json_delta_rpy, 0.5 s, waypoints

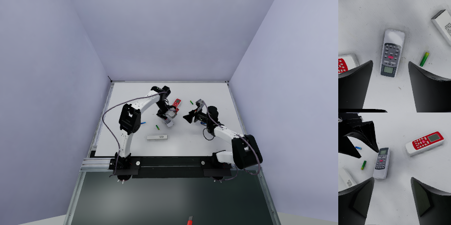R 311 -122 136, 61 75 -25, 68 -66 -32, 66. L 318 23 100, -29 -43 -85, -75 66 -8, 65. Camera -171 21 957, 52 -1 -85, -1 -100 1

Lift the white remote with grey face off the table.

{"right": {"position": {"x": 40.9, "y": -22.1, "z": 14.8}, "rotation": {"roll": 3.7, "pitch": 1.5, "yaw": -11.5}}, "left": {"position": {"x": 5.0, "y": -2.4, "z": -21.1}, "rotation": {"roll": 7.3, "pitch": -1.3, "yaw": -6.7}, "grip": 0.70}}
